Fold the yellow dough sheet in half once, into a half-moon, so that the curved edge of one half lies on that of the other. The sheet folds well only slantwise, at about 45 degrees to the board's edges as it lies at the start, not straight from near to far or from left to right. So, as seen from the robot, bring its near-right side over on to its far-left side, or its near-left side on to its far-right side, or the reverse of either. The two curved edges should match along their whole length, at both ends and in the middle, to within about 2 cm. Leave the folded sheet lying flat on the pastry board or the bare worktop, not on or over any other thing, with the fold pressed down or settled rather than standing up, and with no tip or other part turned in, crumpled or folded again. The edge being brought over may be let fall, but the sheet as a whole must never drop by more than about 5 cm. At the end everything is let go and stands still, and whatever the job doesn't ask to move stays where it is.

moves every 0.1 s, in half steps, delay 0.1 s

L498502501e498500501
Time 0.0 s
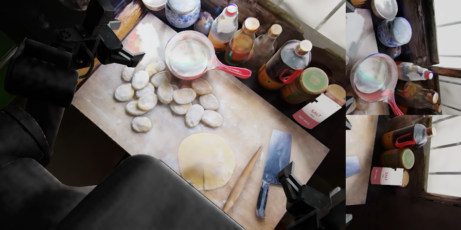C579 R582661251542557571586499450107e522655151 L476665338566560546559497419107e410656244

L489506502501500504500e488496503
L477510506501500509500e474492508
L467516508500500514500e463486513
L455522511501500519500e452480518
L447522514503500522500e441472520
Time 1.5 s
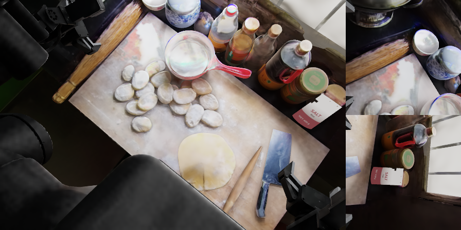C579 R582661251542557571586499450107e522655151 L441671352524584549539538416107e374622271

L488480537508522540500e495392597
L507482532508526540500e516396603
L528486527508528538500e534402605
L548494518507532536500e554412606
L566500509506534534500e574422604
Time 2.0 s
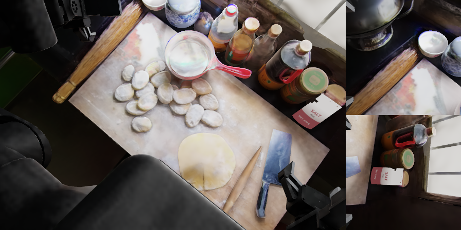C579 R582661251542557571586499450107e522655151 L442667360506585553505553415107e377598295

L584510492504536531500e591436600
L598520478503540527500e606454593
L608532459501542526500e619468584
L613540442498542523500e631484574
L621548422496544519500e638500562
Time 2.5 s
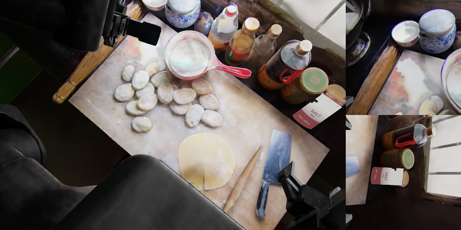C579 R582661251542557571586499450107e522655151 L464671355503584555466552422107e401585318

L619556401494544516500e643516549
L617560383492544513500e645528533
L610560366488542511500e642538518
L602558350487542509500e636548503
L592552340484540506500e630554490
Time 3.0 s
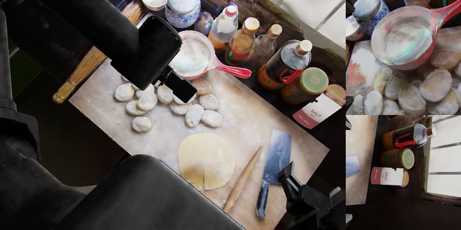C579 R582661251542557571586499450107e522655151 L493684328512588547434542438107e435589327

L579548330482540505500e621556477
L566538329482536502500e613556468
L555530326481534501500e605556459
L545522330481532501500e593556452
L534514338481530501500e584552449
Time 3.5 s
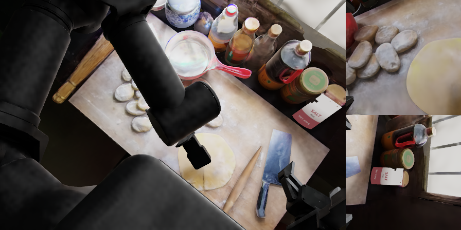C579 R582661251542557571586499450107e522655151 L510693287522593528416533456107e463602321

L526506348483526499500e571546448
L517500364484522498500e560540450
L513496379484520498500e548534453
L507494399486516500500e538528460
L503492418488512501500e530522466
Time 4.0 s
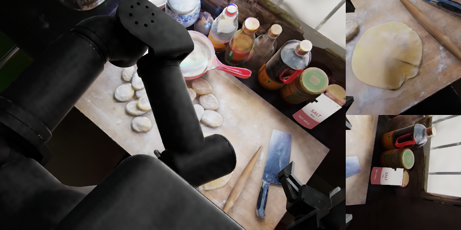C579 R582661251542557571586499450107e522655151 L515693254526596510409528470107e479612309

L503494440492508498500e521516474
L503496464496506498500e512510485
L500498486e506504494
hold
hold
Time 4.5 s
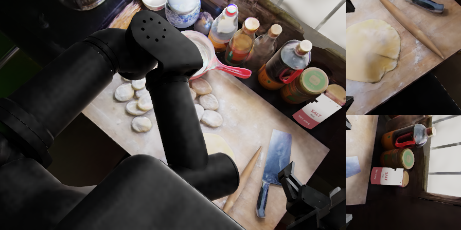C579 R582661251542557571586499450107e522655151 L515692243527596504407528474107e483614304

hold
hold
L524516511499500506482
L548530521498502508482
L558532533500504507486e537420502
L557534539503504508478e536428493
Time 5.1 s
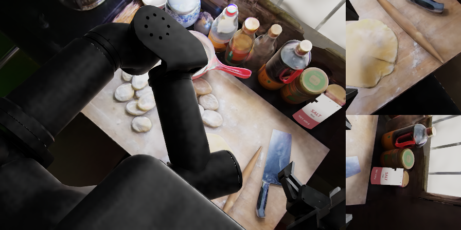C579 R582661251542557571586499450107e522655151 L521696244523597501406522474091e485610305

L561534544506504508482
L559534538504504509486
L556536533501502509478
L552540528499502510481
L546538525499502510487
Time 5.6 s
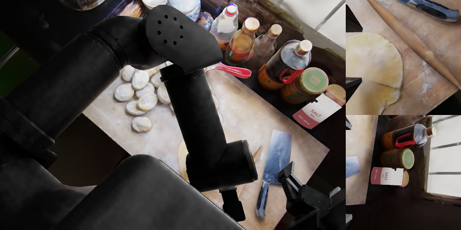C579 R582661251542557571586499450107e522655151 L536705253516599502404516478062e489604303

L525528512499500506500
L522522507498500504481
L524518508499502506482
L525518512499500506487
L518516505
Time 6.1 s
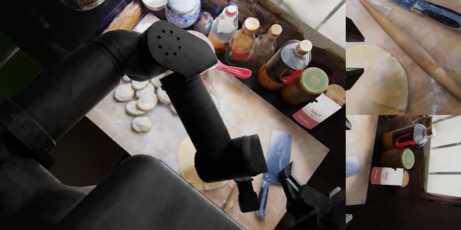C579 R582661251542557571586499450107e522655151 L544710257510599501403510479038e487612301

L516512506
L512510504499500503500
L509510503
L507508500
L508506502499502503500
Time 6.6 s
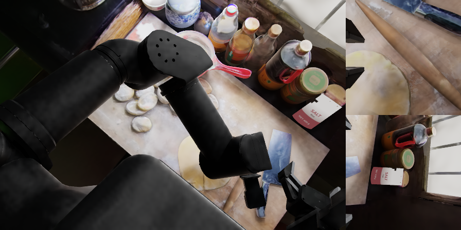C579 R582661251542557571586499450107e522655151 L548713259508600501403508479037e486618299

L509506503
L508508502
L504506499
hold
hold
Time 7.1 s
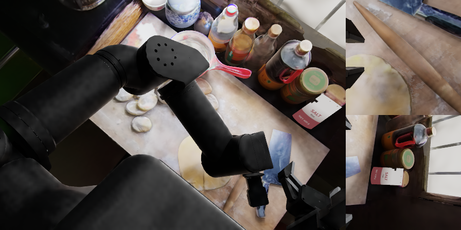C579 R582661251542557571586499450107e522655151 L549714259507600501402507480037e485621298

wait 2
L499510498
L498520497
L494522494
L494518494
L495514496
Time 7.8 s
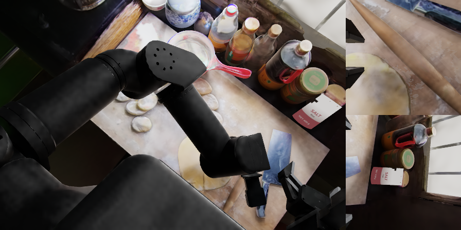C579 R582661251542557571586499450107e522655151 L549717259507600501402507480037e484624297

L496510498
L499510498
L500510500e488520493
L499512498e488522493
L496514498
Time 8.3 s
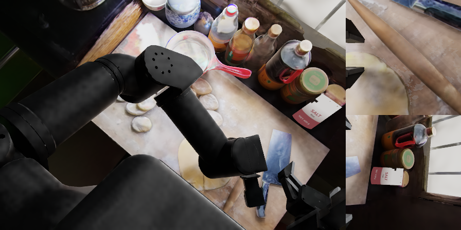C579 R582661251542557571586499450107e522655151 L549720258508600501402508481037e483627295

L497510499498498501463
L498504501500498500463
L499500503500500500475
L498500501500500500489
L498500501500500500489
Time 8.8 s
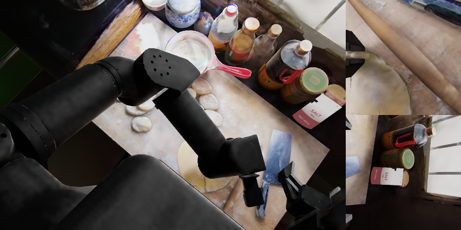C579 R582661251542557571586499450107e522655151 L549721258507600501402507480011e482628295

L499500503500500500489
hold
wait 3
L497472499502500484490
L494442499502500467490
L486440497502500460490
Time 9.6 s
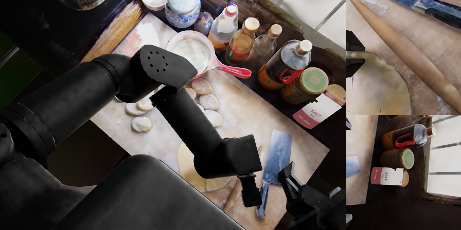C579 R582661251542557571586499450107e522655151 L549718258515599502403515480011e479628297

L482454498502500460490
L473466492502502463490
L467472491500502464490
L463474491502500463490
L459476493502500463490
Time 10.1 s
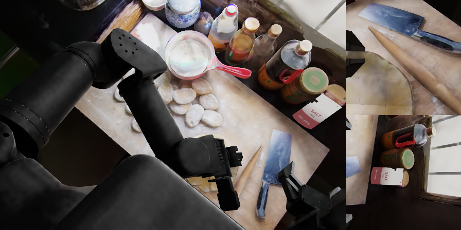C579 R582661251542557571586499450107e522655151 L546705259551586505416551481011e463632306

L453480488501500466490
L451484492501500466490
L449488488500500464490
L446494491501500466490
L442500488501500466490
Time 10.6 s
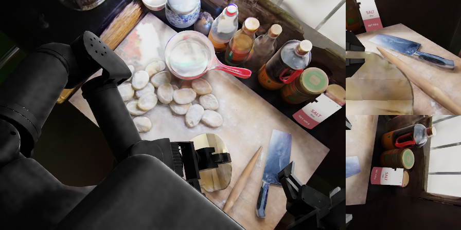C579 R582661251542557571586499450107e522655151 L538698258578562507440578483011e443637307

L442504488501502466490
L441512491501500466490
L442516493501500466490
L444522492501500466490
L449524496503498464490
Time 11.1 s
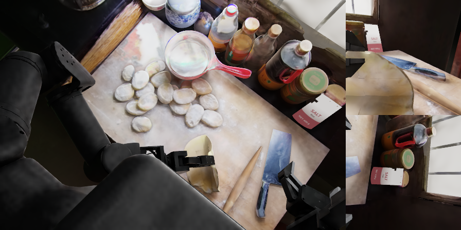C579 R582661251542557571586499450107e522655151 L526696256595530507471595485011e424640303

L452528496503498464490
L454532492503500464490
L458536495503500464490
L464538493503500464490
L472526494502500482516
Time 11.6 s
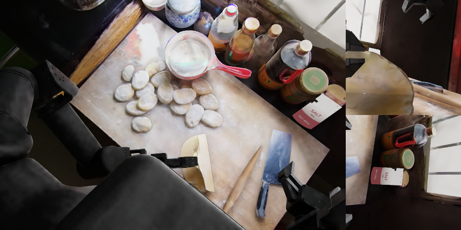C579 R582661251542557571586499450107e522655151 L516701256600494508507599488011e417645295

L477514494501500497516
L469500494498500504519
L459498493498500508510
L451488492497500521513
L448478491497500531510
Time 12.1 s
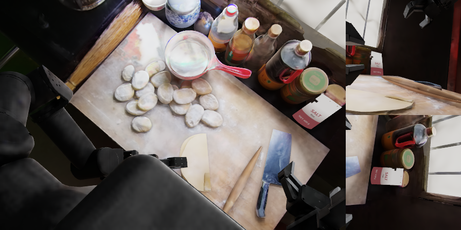C579 R582661251542557571586499450107e522655151 L508703256600494508506599488031e413644293

L452456493496500534512
L459446496496500537507e465440545
L471442500496500537509e477444544
L483442499497500536507
L492462503499500520505
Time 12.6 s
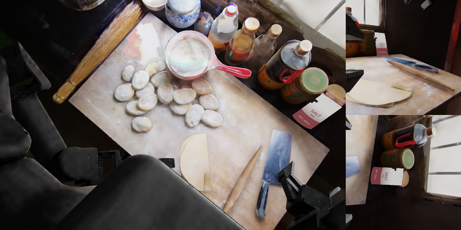C579 R582661251542557571586499450107e522655151 L498693254596528508474595486046e404632302

L497482499
hold
hold
hold
hold
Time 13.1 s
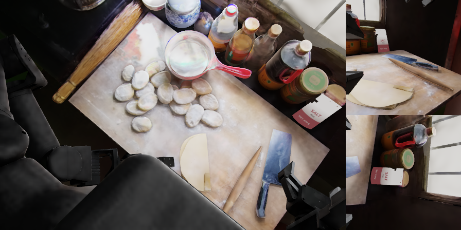C579 R582661251542557571586499450107e522655151 L498690254594533508469594485049e403629304

hold
hold
hold
hold
hold
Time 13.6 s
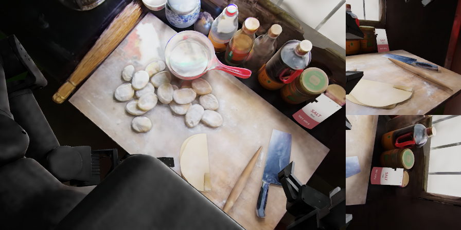C579 R582661251542557571586499450107e522655151 L497690254594533508469594485049e403629304

hold
hold
hold
hold
hold
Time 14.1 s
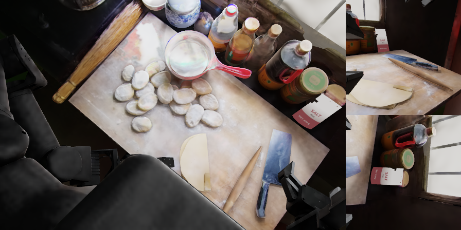C579 R582661251542557571586499450107e522655151 L497690254594533508469594485049e403629304

done
